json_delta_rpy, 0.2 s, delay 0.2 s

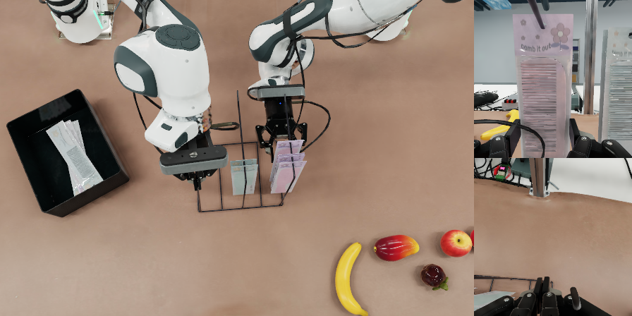R 648 -69 282, 44 0 -90, 17 -98 9, 6. L 549 145 171, 100 6 1, 6 -100 0, 60. Camera 864 28 1052, -34 -1 -94, 0 100 -1

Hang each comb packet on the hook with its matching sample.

{"right": {"grip": 0.00}, "left": {"position": {"x": 0.3, "y": -0.2, "z": -0.1}, "grip": 0.57}}
